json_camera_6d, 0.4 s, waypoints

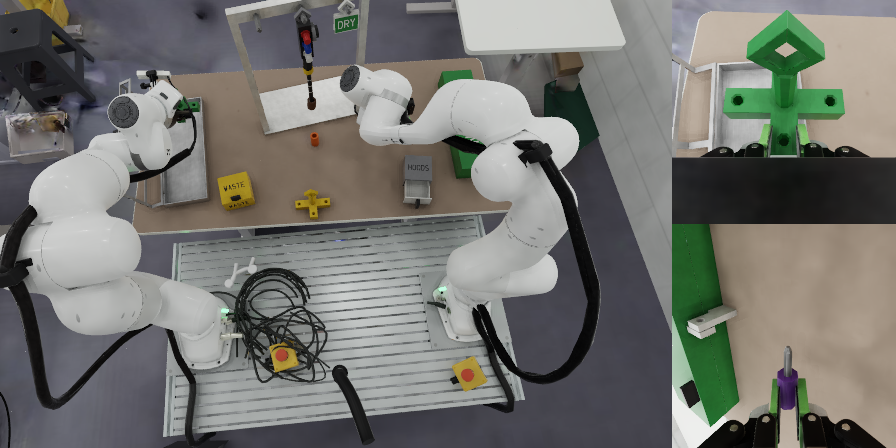R 226 -344 1257, 57 7 82, -80 28 53, 15. L -481 -332 1187, -3 -25 97, 100 -9 1, 25. Camera 1127, -1 -34 -94
{"right": {"position": [0.226, -0.344, 1.257], "rotation": [0.189, 0.958, -0.217, -0.801, 0.278, 0.531], "gripper": 0.015}, "left": {"position": [-0.481, -0.332, 1.187], "rotation": [-0.089, -0.963, -0.253, 0.996, -0.094, 0.005], "gripper": 0.025}}

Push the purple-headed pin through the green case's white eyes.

{"right": {"position": [0.301, -0.382, 1.276], "rotation": [0.204, 0.945, -0.256, -0.600, 0.327, 0.730], "gripper": 0.000}, "left": {"position": [-0.513, -0.333, 1.241], "rotation": [-0.086, -0.961, -0.262, 0.996, -0.089, -0.002], "gripper": 0.000}}
